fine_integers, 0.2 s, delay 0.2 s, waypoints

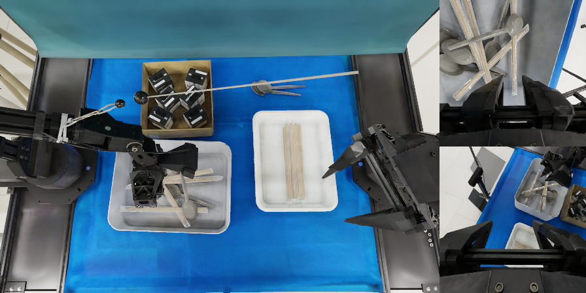R -114 -186 373, -27 68 -69, 93 38 1, 70. L -76 171 113, -39 -4 -92, -92 -2 39, 30. Camera -157 6 832, 26 1 -96, 0 -100 -1
-11421,-18568,37337,-13404,-19955,-5857,6957,-7622,17123,11305,20176,-19525,-3736,2962

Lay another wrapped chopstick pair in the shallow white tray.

-11359,-18564,37289,-13420,-20071,-5842,6956,-8188,17992,10400,20075,-19712,-4308,3012
